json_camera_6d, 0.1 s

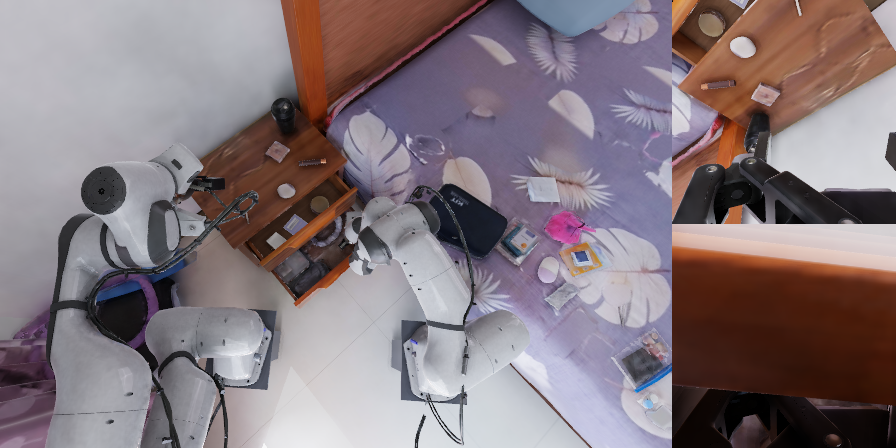R 56 69 1532, -11 18 98, -69 69 -20, 69. L -331 -104 832, 3 -17 99, -100 -5 2, 89. Camera 1163, 1 -31 -95
{"right": {"position": [0.056, 0.069, 1.532], "rotation": [0.716, 0.696, -0.051, -0.690, 0.695, -0.205], "gripper": 0.069}, "left": {"position": [-0.331, -0.104, 0.832], "rotation": [-0.043, 0.985, 0.166, -0.999, -0.047, 0.019], "gripper": 0.089}}

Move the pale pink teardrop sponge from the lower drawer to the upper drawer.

{"right": {"position": [0.056, 0.068, 1.530], "rotation": [0.716, 0.696, -0.051, -0.690, 0.695, -0.205], "gripper": 0.027}, "left": {"position": [-0.331, -0.104, 0.832], "rotation": [-0.043, 0.985, 0.166, -0.999, -0.047, 0.019], "gripper": 0.089}}
